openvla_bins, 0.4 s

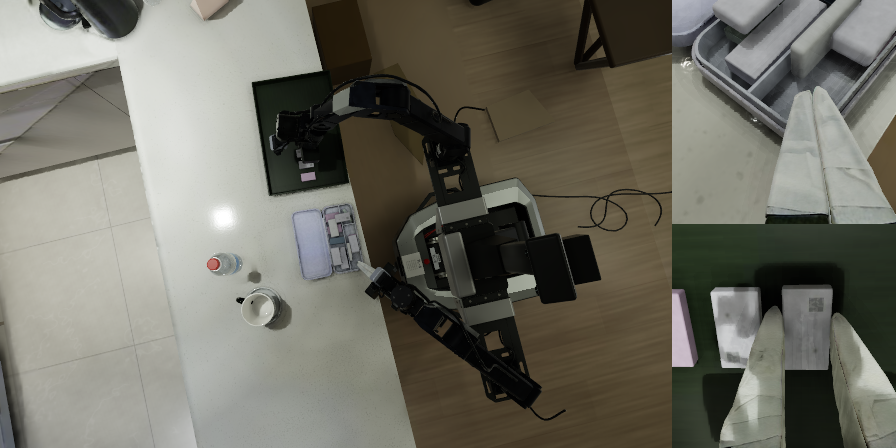R -98 -214 1239, -25 14 96, -16 -98 10, 21. L 79 125 1207, -72 -54 45, 63 -78 7, 0. Camera 1234, 0 -9 -100

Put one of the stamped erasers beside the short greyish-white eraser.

127 129 129 127 128 128 92 128 128 128 127 128 129 0
